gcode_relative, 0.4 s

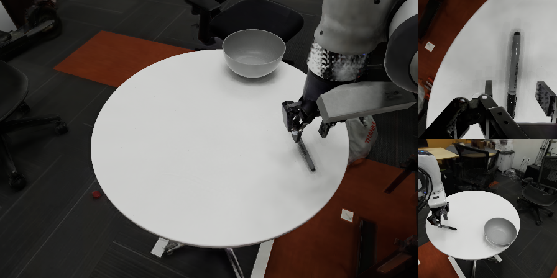R 448 -12 50, -2 1 -100, 84 55 -1, 54. Camera 484 402 492, 27 -57 -78, -92 -39 -3

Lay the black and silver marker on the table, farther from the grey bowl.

G91 G1 X0.0 Y0.4 Z-12.8 A0.1 B-0.1 C0.0 S45.7
